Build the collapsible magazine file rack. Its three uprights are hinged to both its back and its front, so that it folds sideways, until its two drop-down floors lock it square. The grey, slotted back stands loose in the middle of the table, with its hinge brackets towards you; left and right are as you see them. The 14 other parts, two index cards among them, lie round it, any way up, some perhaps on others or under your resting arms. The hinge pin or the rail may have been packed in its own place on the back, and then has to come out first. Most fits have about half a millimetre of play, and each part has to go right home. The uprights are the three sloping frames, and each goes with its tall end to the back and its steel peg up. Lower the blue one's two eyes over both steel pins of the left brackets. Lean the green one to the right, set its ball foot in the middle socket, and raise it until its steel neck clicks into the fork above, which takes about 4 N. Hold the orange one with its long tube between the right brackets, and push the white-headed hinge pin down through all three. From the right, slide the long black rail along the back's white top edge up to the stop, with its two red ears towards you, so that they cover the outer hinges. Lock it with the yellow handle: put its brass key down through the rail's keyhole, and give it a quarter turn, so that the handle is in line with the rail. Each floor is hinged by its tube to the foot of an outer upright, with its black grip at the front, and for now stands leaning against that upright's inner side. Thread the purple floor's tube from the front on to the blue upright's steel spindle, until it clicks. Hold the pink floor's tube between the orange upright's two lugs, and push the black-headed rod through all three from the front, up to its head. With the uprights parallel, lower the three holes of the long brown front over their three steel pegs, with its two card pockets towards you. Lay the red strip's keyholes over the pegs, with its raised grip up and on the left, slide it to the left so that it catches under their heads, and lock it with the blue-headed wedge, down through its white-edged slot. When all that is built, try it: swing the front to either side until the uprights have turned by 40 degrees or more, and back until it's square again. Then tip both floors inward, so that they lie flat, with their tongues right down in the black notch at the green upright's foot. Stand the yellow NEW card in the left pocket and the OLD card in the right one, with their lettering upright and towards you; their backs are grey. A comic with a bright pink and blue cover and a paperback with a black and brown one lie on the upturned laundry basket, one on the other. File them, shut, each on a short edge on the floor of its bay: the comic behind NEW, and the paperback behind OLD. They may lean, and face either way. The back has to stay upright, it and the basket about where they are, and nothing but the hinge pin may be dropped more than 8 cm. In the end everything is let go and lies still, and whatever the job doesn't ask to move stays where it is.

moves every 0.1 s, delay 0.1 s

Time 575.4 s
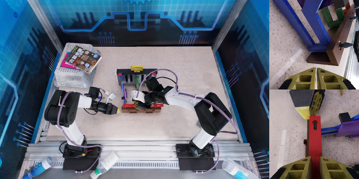C560 R497719350430571501502500600009 L472735345586551497546420461000

R500502499 L504501499
R499503499 L504501499502501500500
R499503499 L504502500
R499503499 L503502500
R499503498 L502502500
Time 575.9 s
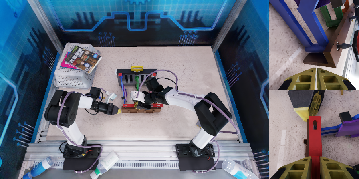C560 R497720350430571502502499600009 L473735344586551496545420461000

R499503499 L501502501
R500503499
R500503498
R500503498
R500503498
R500503498
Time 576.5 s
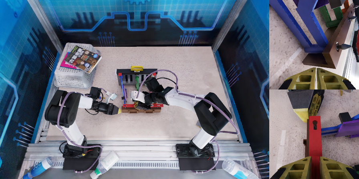C560 R497719350429571502502499600009 L474735345586551496545420460000

R500503498
R500503498
R500503498
R500503498
R500503498
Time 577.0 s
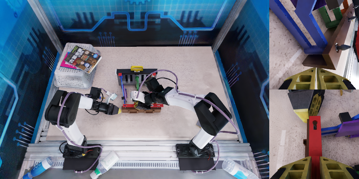C560 R497720350429571502502499600009 L474735345586550497545421459000

R500502498
R499502498
R499502498
hold
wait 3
R500503499
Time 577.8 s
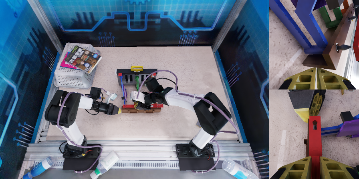C560 R497720349429571501501500600009 L474735345586551497545421459000

R500505499
R500507500
R500507500
R500506501501500501492
R500507501
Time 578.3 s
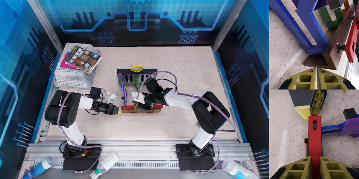C560 R497722349429570501501500600009 L474735345586551497545421459000

R500508500
R500509500
R501507499
R501504499
R501502499
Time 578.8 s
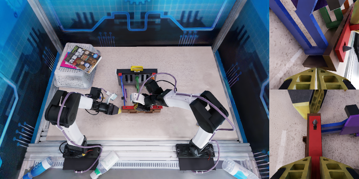C560 R497725349429570501501500600009 L474735345586551497545421459000

hold
hold
R501502499
hold
hold
R501501499500500500508 L500500499500500500508
R500501500
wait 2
R498500500
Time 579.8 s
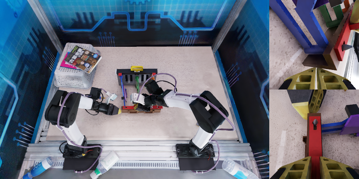C560 R497725349428570501501499600009 L474735344586551497545421459000

R497500500
R495500500
R494500501
R494500502 L501499501
R492500502
R491500502
R490500502
R492500502
